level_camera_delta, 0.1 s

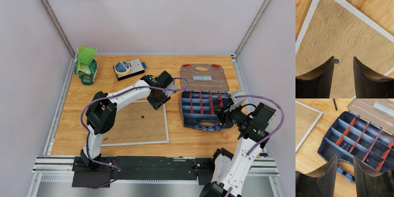R 310 744 359, -46 40 80, 87 -1 50, 30. L 28 875 447, 22 96 17, 58 1 -81, 30. Camera 969, -2 87 49, 100 2 0

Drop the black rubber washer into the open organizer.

R500500500500500500501 L449502481490499516501
